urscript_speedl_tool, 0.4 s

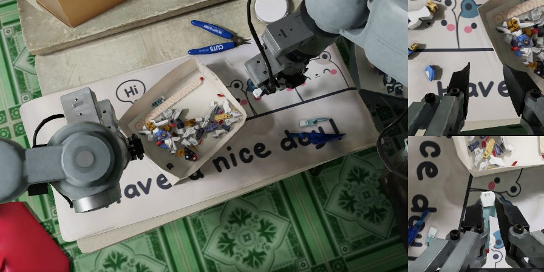R 103 893 368, -28 96 -8, -51 -8 86, 14. L -140 886 249, 1 96 29, 96 -9 28, 34. Camera 980, 0 95 30, 100 0 0

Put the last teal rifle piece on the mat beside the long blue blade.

speedl(in_tool([-0.116, -0.074, -0.034, -0.06, -0.02, 0.19]), a=5) # right
rq_move(255) # right
speedl(in_tool([0.015, 0.096, 0.016, 0.22, -0.10, -0.30]), a=5) # left
rq_move(159) # left
